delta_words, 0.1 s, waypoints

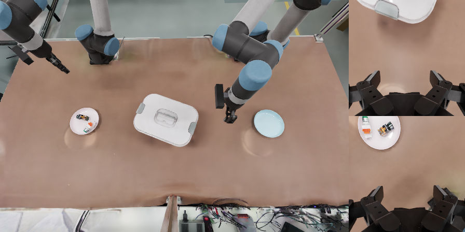R -577 619 490, 1 100 4, -74 -2 67, 85. L 223 648 255, 0 100 0, 4 0 100, 85. Camera 940, -2 94 34, 100 2 0

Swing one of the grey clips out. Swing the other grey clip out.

R right 0 L left 90 down 50 near 40 cw 14
